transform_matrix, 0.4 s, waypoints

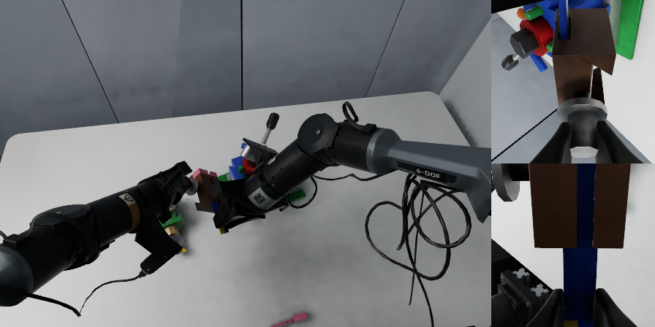R 258 49 168, -14 69 -71, 11 -70 -71, 18. L 318 118 193, 60 -52 -61, -14 68 -72, 17. Camera 10 48 710, 55 -8 -83, -14 -99 0
right matrix: 0.984 0.111 -0.141 0.258 0.178 -0.700 0.691 0.049 -0.022 -0.705 -0.709 0.168; gripper: 0.018
left matrix: -0.790 -0.142 0.596 0.318 -0.514 0.683 -0.518 0.118 -0.334 -0.716 -0.613 0.193; gripper: 0.017

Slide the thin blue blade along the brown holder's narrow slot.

right matrix: 0.984 0.108 -0.140 0.272 0.175 -0.701 0.691 0.051 -0.023 -0.704 -0.709 0.167; gripper: 0.015
left matrix: -0.790 -0.141 0.596 0.318 -0.513 0.684 -0.519 0.117 -0.335 -0.716 -0.613 0.193; gripper: 0.000
